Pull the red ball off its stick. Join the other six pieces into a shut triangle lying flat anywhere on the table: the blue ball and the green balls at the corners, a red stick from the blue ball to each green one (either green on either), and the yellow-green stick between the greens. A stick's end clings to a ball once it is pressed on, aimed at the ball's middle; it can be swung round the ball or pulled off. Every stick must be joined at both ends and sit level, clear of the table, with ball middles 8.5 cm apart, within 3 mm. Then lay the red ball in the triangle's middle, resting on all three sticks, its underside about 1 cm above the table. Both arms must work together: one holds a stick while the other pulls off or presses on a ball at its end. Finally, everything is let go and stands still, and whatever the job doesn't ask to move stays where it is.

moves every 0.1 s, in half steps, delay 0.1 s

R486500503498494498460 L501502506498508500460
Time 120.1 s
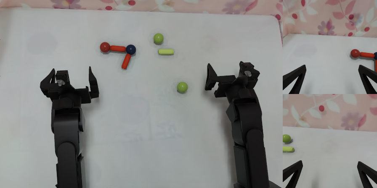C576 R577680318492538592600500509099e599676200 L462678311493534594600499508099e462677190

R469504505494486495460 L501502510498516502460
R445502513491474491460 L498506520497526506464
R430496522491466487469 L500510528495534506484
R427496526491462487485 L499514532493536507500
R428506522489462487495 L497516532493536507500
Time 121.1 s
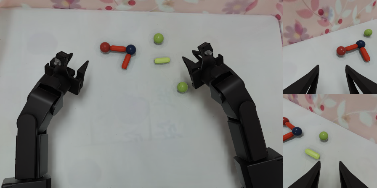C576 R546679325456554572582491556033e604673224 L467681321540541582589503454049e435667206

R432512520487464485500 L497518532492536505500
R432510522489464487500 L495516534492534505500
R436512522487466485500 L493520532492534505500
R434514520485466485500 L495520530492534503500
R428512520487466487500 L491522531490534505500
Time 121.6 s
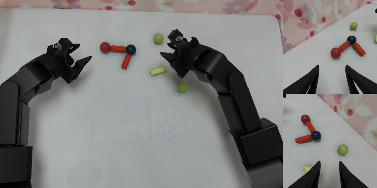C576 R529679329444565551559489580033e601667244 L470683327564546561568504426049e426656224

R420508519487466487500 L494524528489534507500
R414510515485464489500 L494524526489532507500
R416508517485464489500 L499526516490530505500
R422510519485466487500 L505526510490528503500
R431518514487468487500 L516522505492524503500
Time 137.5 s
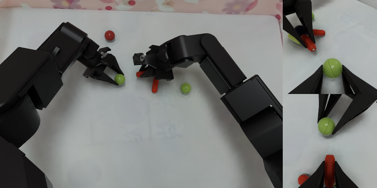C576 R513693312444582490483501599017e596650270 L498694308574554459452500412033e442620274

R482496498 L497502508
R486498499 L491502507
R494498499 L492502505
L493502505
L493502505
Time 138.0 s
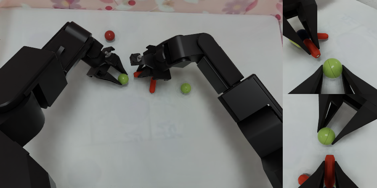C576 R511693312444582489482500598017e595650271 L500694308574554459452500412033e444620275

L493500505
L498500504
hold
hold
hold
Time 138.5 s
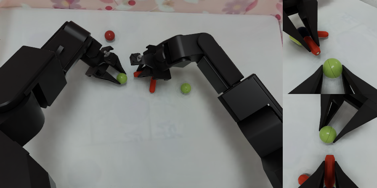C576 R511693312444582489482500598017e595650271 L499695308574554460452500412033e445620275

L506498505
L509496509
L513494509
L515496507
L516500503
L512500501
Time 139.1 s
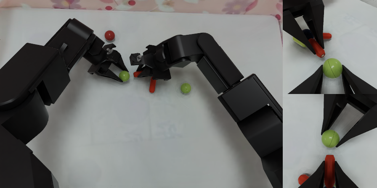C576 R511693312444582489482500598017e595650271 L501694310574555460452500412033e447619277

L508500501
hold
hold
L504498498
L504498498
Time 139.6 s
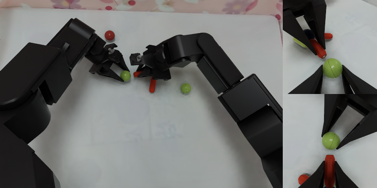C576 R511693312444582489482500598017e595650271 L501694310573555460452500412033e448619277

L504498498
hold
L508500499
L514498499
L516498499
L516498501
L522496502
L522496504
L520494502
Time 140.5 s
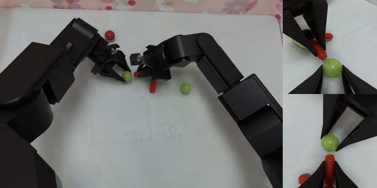C576 R512693312444582489482500598017e595650271 L503695310572557460452499412033e449620277

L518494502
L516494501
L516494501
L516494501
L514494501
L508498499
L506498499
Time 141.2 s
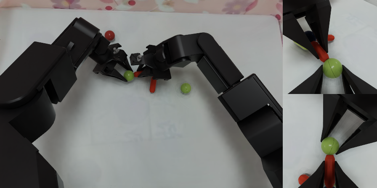C576 R512693312444582489482500598017e595650271 L504695311573556460452499412033e450620278

L506498499
L506498499
L506498501
L506498499
L506498499
L506498499
L506498501
L504498500
L504498498
L504498498
L506498499
R500502498500500500518 L504498498
R500502498500500500518 L506498499
R500502498500500500514
L482508498
L482508498
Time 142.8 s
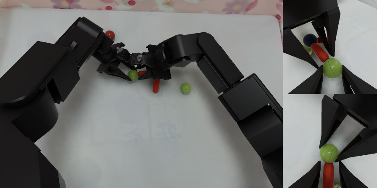C576 R511693312443582489481500598033e595650271 L507693311574554459452500412033e451620278

L482508498
L486504499
R508490501 L488502501
R514480501 L490502501
R527460508 L492504501
R545450516 L494502501
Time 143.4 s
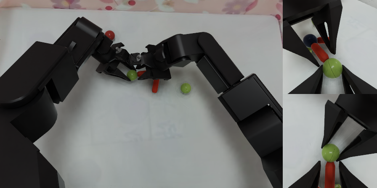C576 R511690311443582488480501598033e595649271 L506693311574554460452500412033e450620278

R576464549503508506500 L494502501
R592478574503516512500 L496502502
R603496587499522512500 L496504502500492500490
R608510590497524512500 L498504500500486500490
R597514581495522512500 L500498498498472496490
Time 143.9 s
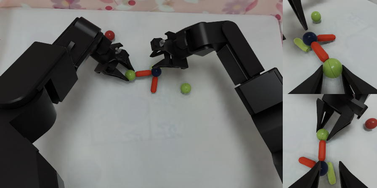C576 R523684321434575492485498599033e603645272 L505695311573557462454500411033e449621276

R590514572495520510500e540454520 L507500495498466496490
R573520555495516506500e534452523 L511498493499464490490
R573532543499510494500 L510496495501464490490
R552530523496506496500 L510494495501464492490e454560430
R539522515496506496500 L508492497501464492490e460554430
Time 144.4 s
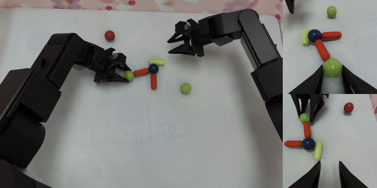C576 R535688333428569497494498600033e608638276 L504696312581557487485499401033e436633263

R531510515498506496500 L500498496502470498490
R527502510 L506492497503470492490
R525500510e517478508 L507496493503478494490
R523500510e519476508 L507494495502482496490
R531502509 L506496497500488496490
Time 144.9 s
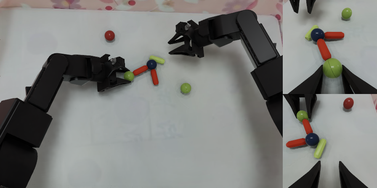C576 R536690333428569496495500600033e608636277 L504697311582556509511500401033e429644249

R531498511 L507496495500494496490
R521498508 L504496496
R512500505 L504496496
R504500502 L504496498
L502496498
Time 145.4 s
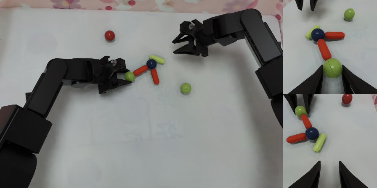C576 R540690334429570497496500600033e610635278 L505697311582556512515500401033e429646246

L502496500
L502496500
hold
hold
hold
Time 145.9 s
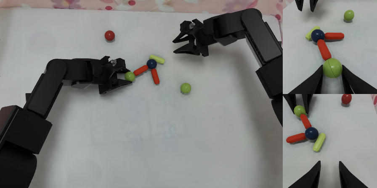C576 R540690335429570498496500600033e610634278 L505697311582555513515500401033e429646246

hold
R491498491500490500527
R481498484500480500527
R477500486502480498516
R475498490500488500500
R467502483498488500500e480484516
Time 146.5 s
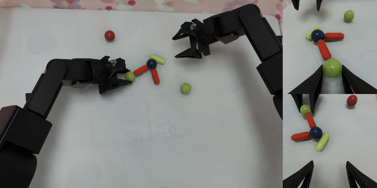C576 R540689333429570492488499599059e609631280 L505697311582555513515500401033e429646246

R466502481500486500500e478480520
R469498485500484498500
R471498485502484500500
R469500485500484500500
R466502481500486500500
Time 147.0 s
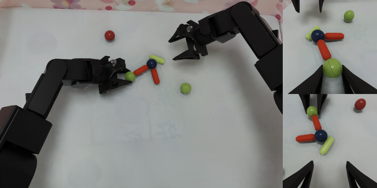C576 R537689331430570486479500598059e607626284 L505697311583555513515500401033e429646246

R471500489500492500500
R477498492500494502500e487494507
R478498494
R482498494
R480498494
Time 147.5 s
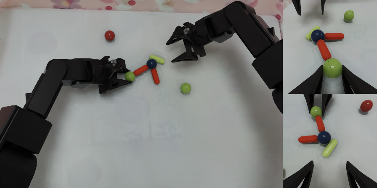C576 R536690330432571483475500597059e605625285 L505697311583555513515500401033e429646246

R480498494
R480500494
R486500495
R494500497
hold
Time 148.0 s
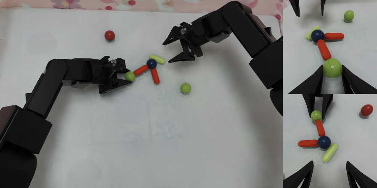C576 R533689329431570482474500597059e604625285 L505697311583555513515500401033e429646246

hold
R488514495
R477524492
R473526490
R477530484
R487530487
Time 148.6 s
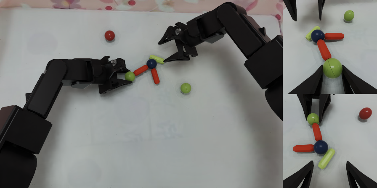C576 R529691329430569483474498597059e601626286 L505697311583555513515500401033e429646246

R493528487
R493522489
R493522489e490496505
R493524489e488496505
R495520490
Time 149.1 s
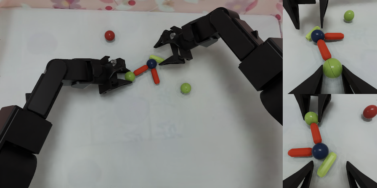C576 R527695328430569482475499597059e599627286 L505697311583555513515500401033e429646246

R490512497
R492510495
R496508496
R500506498
R502506498
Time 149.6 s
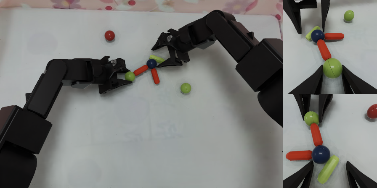C576 R525696327430569482474499597059e597627286 L505697311583555513515500401033e429646246

R502506498
hold
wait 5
R500504498
R500506498
R498504498
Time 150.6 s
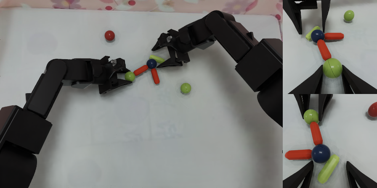C576 R525697327431570482474499597059e597627286 L505697311583555513515500401033e429646246

R498504498
hold
hold
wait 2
R500502498500500500492
R500502498500500500492
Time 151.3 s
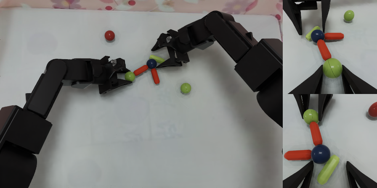C576 R525698327431570482474499597057e596627286 L505697311583555513515500401033e429646246

R502502498500500500484
R500502498500500500484
R502502498500500500484
R500500498500500500484
R500500498500500500484
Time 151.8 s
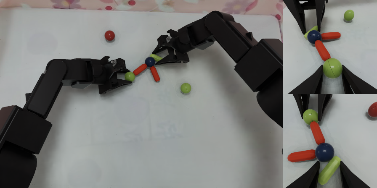C576 R525698327431570482475499597033e596627286 L505697311582555513515500401033e428646246

R502502496500500500484
R505504492498500500486 L504496502
R503504492498498500487 L504498502
R505506492498498500488 L504498502
R505506492498500500492 L504498502
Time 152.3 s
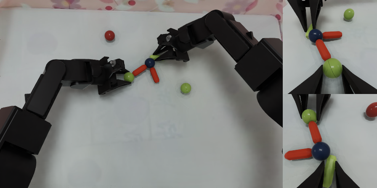C576 R525697328431570483475498597019e596627287 L504697311582556513515500401033e428646246

R503504492498500500492
R505506492498500498492
R503506492
R505506492
R505506492
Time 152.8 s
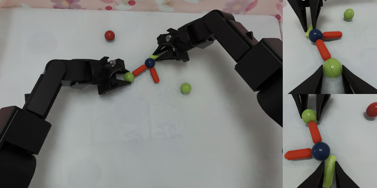C576 R525697328431571483475498597018e597627286 L504697311582556513515500401033e428646246

R501506492
R501506492
R501496490498506502490
R499486488498512500490
R497468484498522504490
R487446483501530506490
R480436476505532510490 L496500500
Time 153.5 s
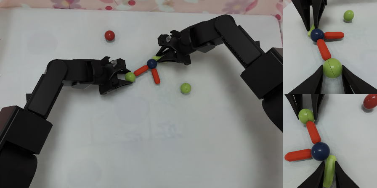C576 R527696326433574491489502599018e604633280 L505697311583555513515500401033e429646246

R476428472507530511490 L496500500
R472430451507528511490 L496502500
R470440429507526511490 L496502500
R472452407505524510490
R467460397505522512490
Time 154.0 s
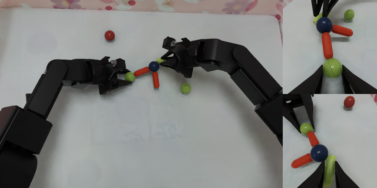C576 R529688319435574517526500597018e618647262 L505697311582555513516500401033e429646246

R463462398505522510490
R466464407505524508490
R466484451505522508490 L496500496
R463504489505518508490 L488502497
R464524521504514504490 L490502497
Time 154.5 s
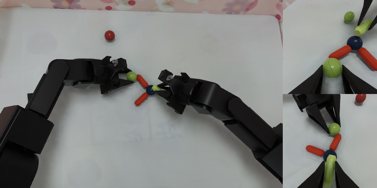C576 R524687299438572532546500589018e620660243 L506697311583554513516500401033e429646246

R469534531502508502490 L490500499
R479534530 L492500499
R488534525497504494490 L494500499
R498534518495502492490
R503536512495502492490
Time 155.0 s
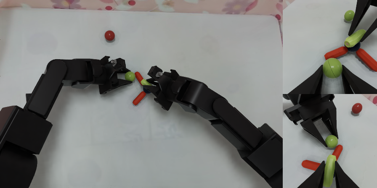C576 R516688303435567537549499587018e613663243 L505697311583555513516500401033e429646246

R509536509495504492490e490504499
R509536507493504491490e492504497
R511534507493504493490
R514536505493504493490
R516536505493504493490
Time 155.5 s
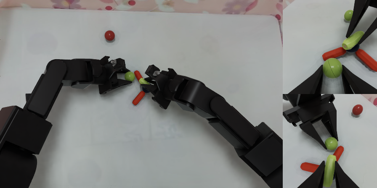C576 R515688304436567537549498587018e612664244 L505697311582555513516500401033e429646246

R516536505493504493490
R516534505493504493490
R516534505493506493490
R516536505493506493490
R516534505493504493490
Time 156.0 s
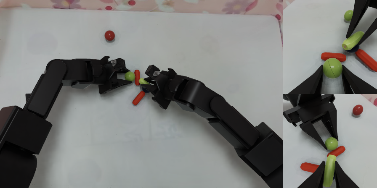C576 R515688304435567537549498587018e611664244 L505697311582555513516500401033e429646246

R516534503493504493490
R516536505493506493490
R516534505493504493490
R512544503493504493490
R508550503493506493490
R506556499491504491490
R508560495491504491490
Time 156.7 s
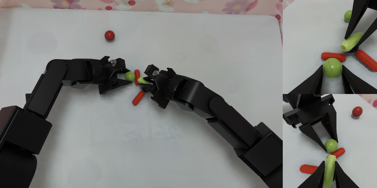C576 R514688305434565538549498587018e611664244 L505697311583555513516500401033e429646246

R512566495491504489490
R511570491489504487490
R511574487487504487490
R515574485487502487490
R521572486487502487490
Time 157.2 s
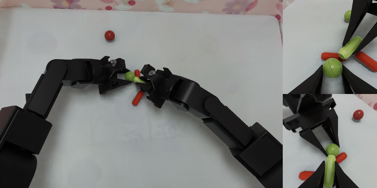C576 R511688305433563539549498587017e608665244 L505697311583555513516500401033e429646246

R527572488487504485490
R527570488487504485490
R527570488487504485490
R527570488487504485490
R527570488487502485490
R527570488487504485490
R527570488487504485490
R527570488487504485490
R527570488487504485490
R527570488487504485490
R527570488487504487490
R527570488487504487490
R500500500500500500490
hold
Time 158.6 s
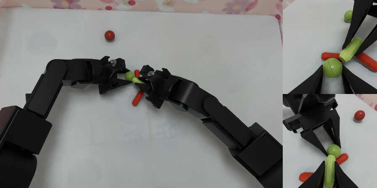C576 R510689305433563539549498587017e608665244 L505697311583555513516500401033e428646246

hold
R504504502
R504504502
R502504502
R500494500 L494498503500506500490
R496484498500504500490 L486494505500512500490
R482484500502518502490 L468494521502520504490
R468486499504528504490 L460498523500528504490
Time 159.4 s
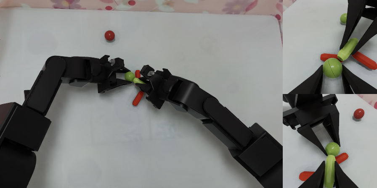C576 R511688305436565542553497585017e607666243 L504695310585553507507501400033e429643249

R447488489501530508490 L460502527498528504490
R449492491501534508490 L468506523498530504490
R448494493501534510490 L479512514495532506490
R446494497501532510490 L477514514497532508490
R456504502501526506490 L475514514499528508490
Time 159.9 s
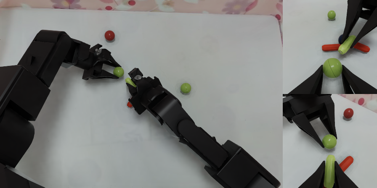C576 R503689304450562560576498565016e592673234 L496693313584552482478501402033e434627266

R464512503500518504490 L471514513499524508490
R476514504500514502490 L475514512499518508490
R479510506502512502490 L481512510499514508490
R481502506502506502490 L489506511500510504490
R486500505500504502490e491496515 L491506509499506506490
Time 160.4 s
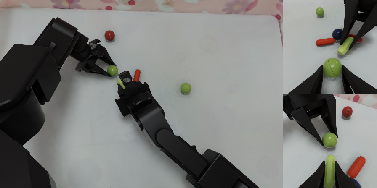C576 R497692304458561567585500553016e581676229 L491694315578552466460501408033e445619276

R493494509e498496518 L493506507501502506490
R493490509 L495502508
R500484518 L497500508e511490507
R500486518 L497500508
R500484520 L495500506
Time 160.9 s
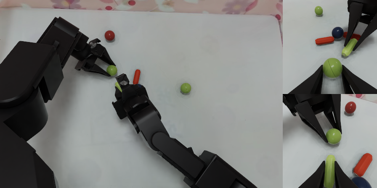C576 R496694303459562567586501552016e579676229 L490695315577553465458500409033e448618278

R501488516 L497502506
R501494508 L504498504
L504498504
L504498502
L502498502
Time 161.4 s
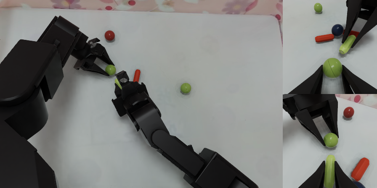C576 R496692304459561568586500552016e579675231 L490695316576555465458500409033e449617278

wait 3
R500498504
R497496508
R495496514
R492496517
R493496513e500492524
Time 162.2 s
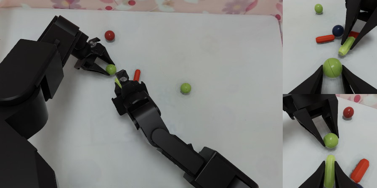C576 R496693306459561568586500552016e579675232 L490695316576555465458500409033e449617278

R491494507e500494520
R492492501
R496498498
R498500498
R498500496
hold
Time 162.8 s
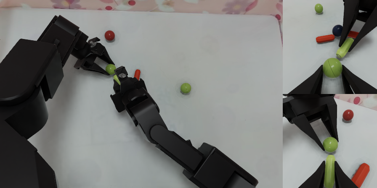C576 R495692307459561568586501551016e579674235 L490695316576555465458500409033e449617278

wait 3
R499500506
R495502512
R497502514
R493502515
R490500517
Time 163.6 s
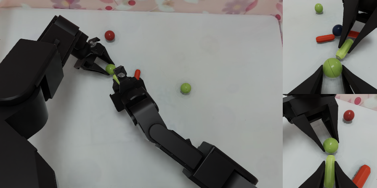C576 R494692308459561568585500552016e579674236 L490695316576555465458500409033e449617278

R492500517e498490528
R491498511e498492524
R492498505
R498498504 L508500497
R498498504 L508498499
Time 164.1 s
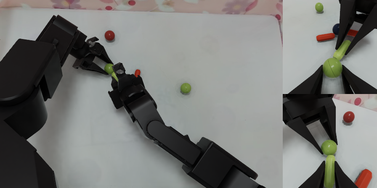C576 R493692310459561568586500551016e578673239 L489695316576556466459500409033e449617278

R498498504 L508498499
R498498504 L508498499
R498498504 L508498499
L508498499
L508498499
L506500497
L508500497
L508500497
L506500497
R501500494 L506500497
R503500488 L506500497
R503500488 L506500497
R501502486 L506500499
R502504482 L504500498
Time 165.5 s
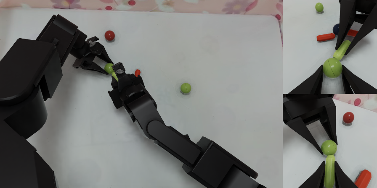C576 R493692310459561568586500551016e578672239 L489695317576556466459500409033e449617278

R500504482e508500499 L504500498
R499502486e508500501 L504500498
R495504492
R490500499
R490498501
